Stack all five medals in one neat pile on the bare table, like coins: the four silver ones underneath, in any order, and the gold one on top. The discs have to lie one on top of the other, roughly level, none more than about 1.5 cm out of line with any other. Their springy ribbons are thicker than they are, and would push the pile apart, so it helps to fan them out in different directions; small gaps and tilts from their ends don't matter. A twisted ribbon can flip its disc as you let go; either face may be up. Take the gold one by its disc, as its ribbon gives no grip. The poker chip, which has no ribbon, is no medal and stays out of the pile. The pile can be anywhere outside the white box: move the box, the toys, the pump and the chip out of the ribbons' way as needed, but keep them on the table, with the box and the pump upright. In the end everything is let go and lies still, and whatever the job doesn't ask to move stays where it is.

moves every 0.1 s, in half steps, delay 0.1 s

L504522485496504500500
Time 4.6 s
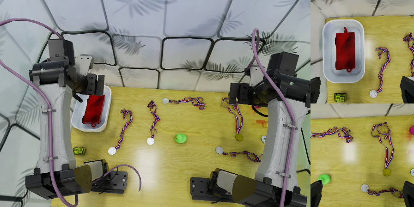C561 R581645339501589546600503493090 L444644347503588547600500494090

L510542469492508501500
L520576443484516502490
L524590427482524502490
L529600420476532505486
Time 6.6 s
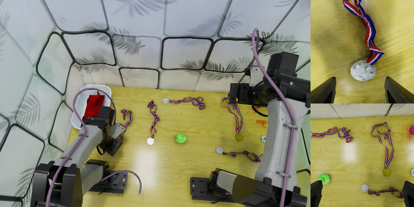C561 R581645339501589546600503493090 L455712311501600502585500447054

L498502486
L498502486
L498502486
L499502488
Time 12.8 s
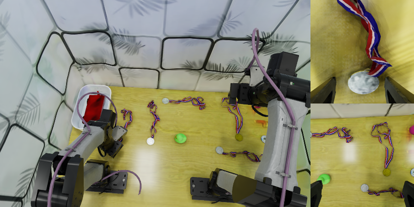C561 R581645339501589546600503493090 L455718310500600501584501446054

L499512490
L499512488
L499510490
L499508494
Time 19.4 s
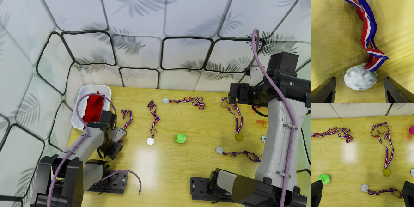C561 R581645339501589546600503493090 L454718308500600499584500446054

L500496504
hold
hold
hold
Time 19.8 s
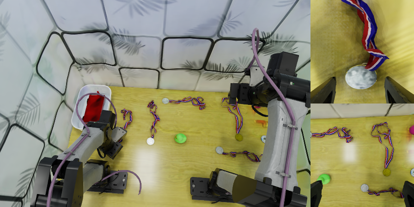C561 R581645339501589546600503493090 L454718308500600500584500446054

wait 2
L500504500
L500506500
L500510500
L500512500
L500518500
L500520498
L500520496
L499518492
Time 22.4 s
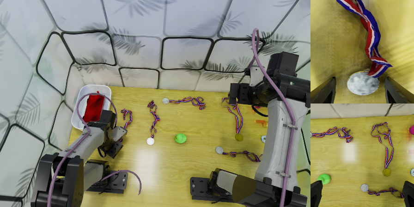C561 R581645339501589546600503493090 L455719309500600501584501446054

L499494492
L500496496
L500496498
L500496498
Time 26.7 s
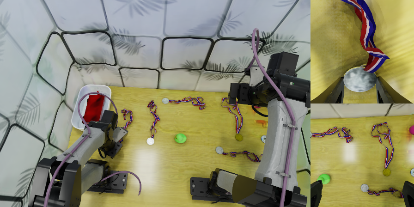C561 R581645339501589546600503493090 L459714310500600501585501448035

L601440575498404498500
L597460585496384498500
L590470594498376498500
L585482609500376498500
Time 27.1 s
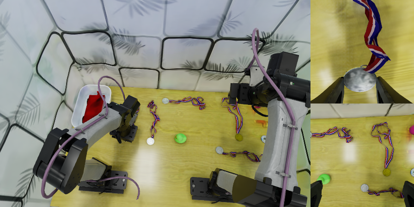C561 R581645339501589546600503493090 L475707324499600499599501489035

L582492615502382498500
L573512608502406498500
L562526599504430498500
L542534566504456498500
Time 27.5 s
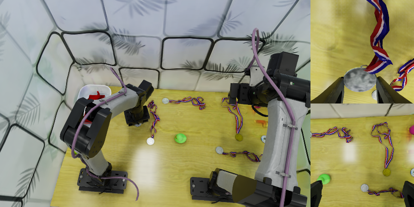C561 R581645339501589546600503493090 L486710341499600498594502535035

L529536541504474498500
L519520522504486498500
L516506514504492498500
L513498511502494498500
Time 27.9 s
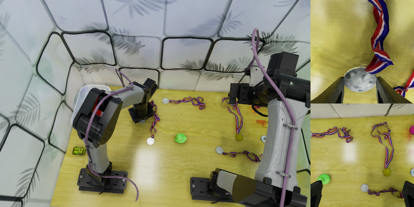C561 R581645339501589546600503493090 L488715345499600499590501544035

L511496507
L511496507
L511496507
L509496505
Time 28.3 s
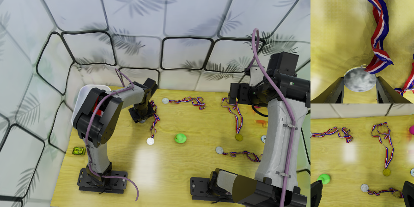C561 R581645339501589546600503493090 L489715346500600499589501545035

L506496501
hold
hold
hold
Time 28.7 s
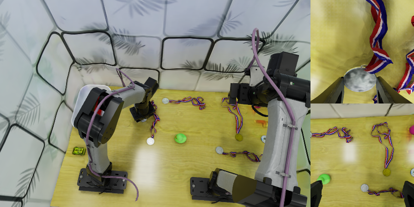C561 R581645339501589546600503493090 L489714347500600500589500546035

hold
hold
hold
hold
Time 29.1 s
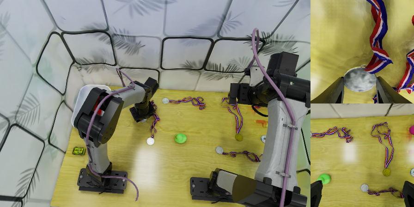C561 R581645339501589546600503493090 L489714346500600499589500546035

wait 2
L493508493500516500500
L488514485500532500500
L488522487500530500500
L491526489502522500500
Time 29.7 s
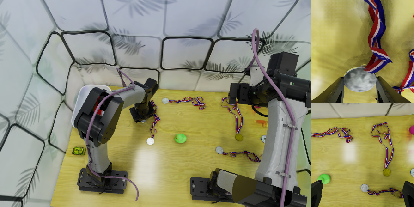C561 R581645339501589546600503493090 L488716345499600498592502538035

L496520498504512498500
L498518502504508498500
L498514500
L496512498
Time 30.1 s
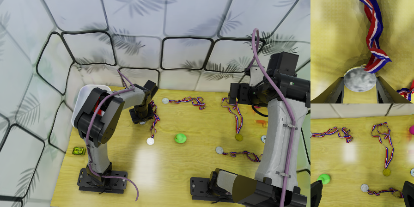C561 R581645339501589546600503493090 L489717345500600499594500534035

L494510497
L494510497
L494510497
L496508496
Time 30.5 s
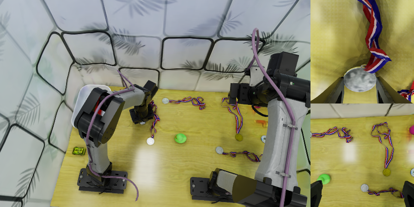C561 R581645339501589546600503493090 L488718345500600499594500533035

L498504498
hold
hold
hold
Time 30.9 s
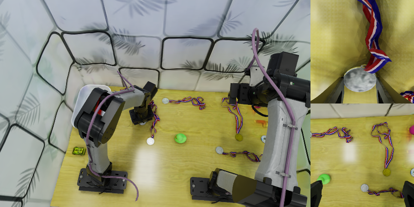C561 R581645339501589546600503493090 L488719344500600499595500532035

R500500500500500498500 L500498500500498500514
R500500500499500494500
hold
L500496500500498500495
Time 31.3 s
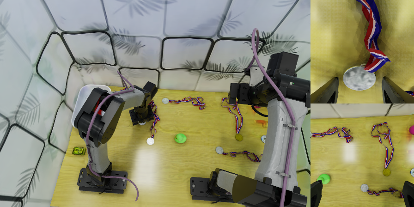C561 R581645339501589546600502493090 L488719344500600499595500532048

L500488500500500500495
L500482500
L482454500500506500500
L468426504500514500500
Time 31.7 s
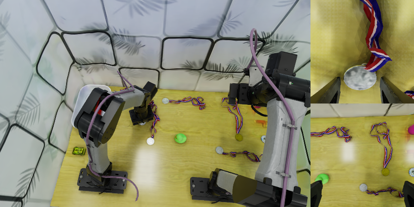C561 R581645339503589545600501493090 L487717343499600498595501531044

R473514495498484500500 L431402510502542500500
R446528490496468500500 L403394513504566498500
R409546482490436499493 L382406508502590500506
R387554479490414497493 L379418500500608502506
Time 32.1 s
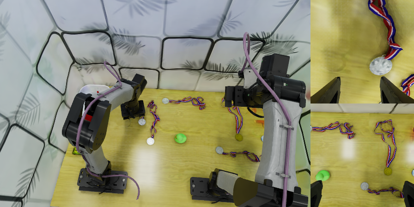C561 R575649338498591542600500505087 L474705346501600500599499513046

R379556480488396497491 L385426499498618502506
R381558478488390497494 L389426501500624500500
R389554481489386495492 L388422503502626500500
R393558478487384493495 L386420503502628500500
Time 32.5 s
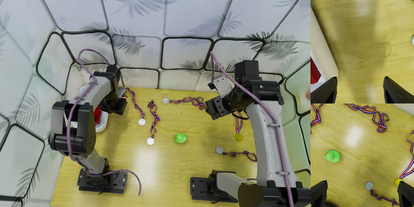C561 R554660334481595526579500561075 L451695347501600499590499457051

R397558480487382489493 L393420500502616502500
R401556477489382489495 L401424500502606502500
R404556475490382487492 L427438497500582502500
R408558475492384487494 L445450494500564500500
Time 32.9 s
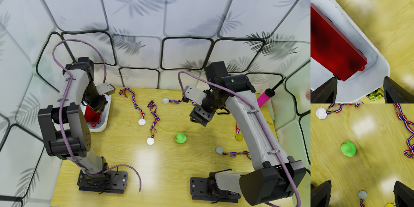C561 R537669331478597507532500595066 L435685349500600501564501423051

R412560474494384487493 L473470493498542500500
R417560476498384484495 L489482493496528500500
R419562477502384484492 L498490496498516500500
R421564479504384481494 L498490500498508500500
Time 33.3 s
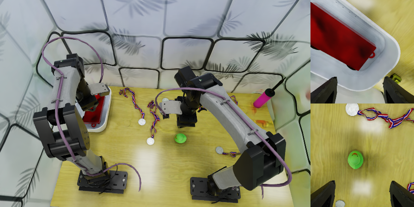C561 R523678328484599496480500598058 L433684348500600500553500415051

R419568481508384483500 L496490502
R418572486510384485500 L496490502
R412582486513386486500 L496492502
R410594488515386488500 L498496500
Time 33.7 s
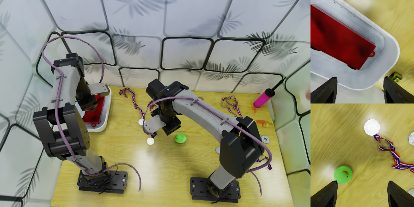C561 R509690324495600494429501571055 L433683348500600500552500414051

R428606490513404490500
R451616492511422493500
R483600496505452495500
R498580500504472498500
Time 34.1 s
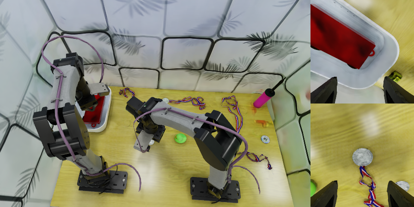C561 R498707320500600499407500536055 L433682348500600499552499414051

R500546504502486500500
R502524502500490498500
R504514498496494496500
R511514493493494493500
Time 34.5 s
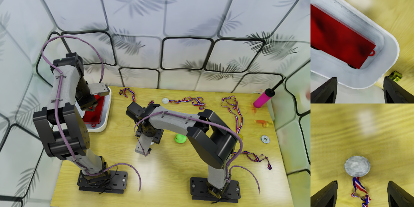C561 R497711322497600503405496532055 L433682348500600499552499414051

R513514490493494491500
R515512490493496491500
R513508490493496493500
R511502493495498495500
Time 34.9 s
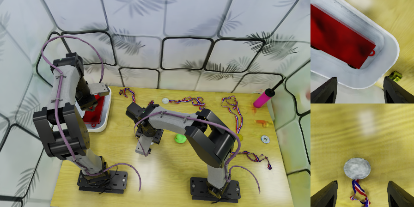C561 R498713322499600501405499531055 L433682348500600499552499414051

R507500495
R506500497
hold
hold
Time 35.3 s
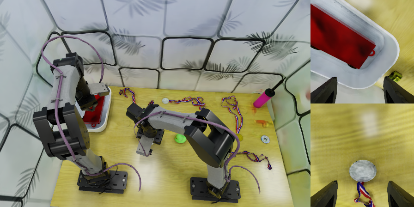C561 R499713321501600500405501530055 L433682348500600499552499414051

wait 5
R498514500
R498528500500498502500
R498534502
R500534500
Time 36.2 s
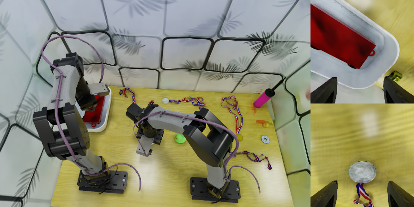C561 R499715321501600500404501529055 L433682348500600499552499414052

R500526500
R500520498
R502518498
R504516498
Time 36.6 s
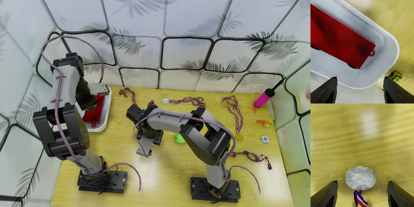C561 R498717321500600500404500529055 L433682348500600499552499414052

R504514498
R504512496
R504512496
R504512496
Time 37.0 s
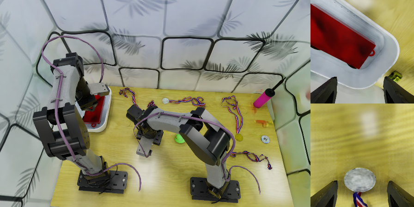C561 R498718321500600500404500529055 L433682348500600499552499414052

R504508498
R502506498
hold
hold
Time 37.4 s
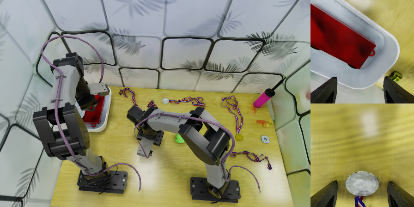C561 R499719321501600500404501529055 L433682348500600499552499414052

R500502500500500500485
R500502500500500500485
R502502498498500498482
R502502498498500498489
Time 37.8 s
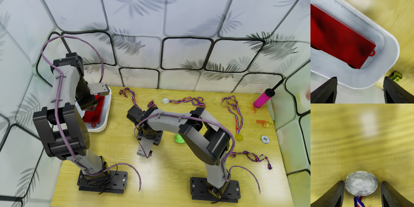C561 R498719321500600500404500529036 L433682348500600499552499414052

R502500498498500500494
R502500498498500498495
R500482498498500498495
R500464498498500498495
R496418502498508500505
R491376507500518502500
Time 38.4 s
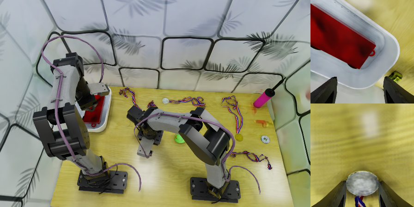C561 R499717321502600499404503529035 L433682348500600499552500414052

R483342512502546504500
R485326510502572504500
R493348507500596500500
R502376500496608496500
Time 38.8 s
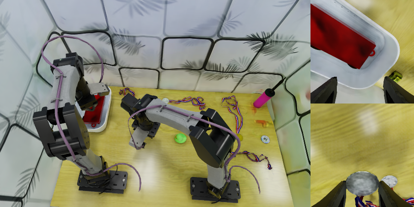C561 R493695325498600502414497551035 L433682348500600499552500414052

R510404497493616495500
R508422497493620495500
R506442501493624495500
R504452504494624497500
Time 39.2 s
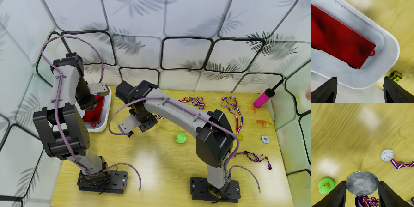C561 R491683327499600501452499588035 L433682348500600499552500414052

R503454508496626496500
R499454512498626498500
R498458514498626500500
R497462512500626500500
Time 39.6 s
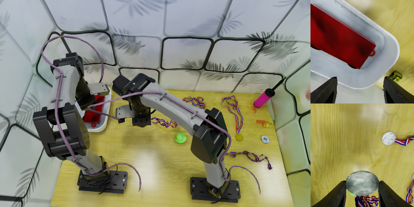C561 R490678329501600500508500600035 L433682348500600499552500414052

R499464512500626500500
R496466515500624502500
R496468517500624502500
R496472519500626502500
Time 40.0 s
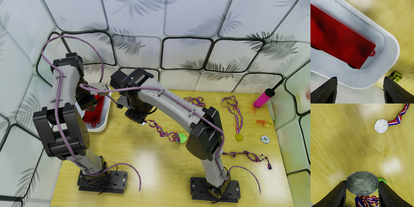C561 R489675331501600499561500580035 L433682348500600499552500414052

R496478519502626502500
R496484517502626502500
R496490519502626502500
R495492523502624502500
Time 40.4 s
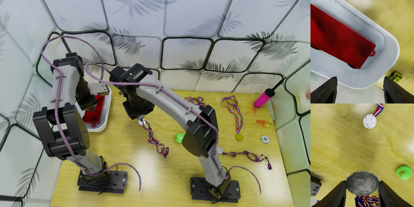C561 R488676334502600498596499527035 L433682348500600499552500414052

R495494527504624504500
R494494531504626504500
R493524541504600504500
R490556556504576504500
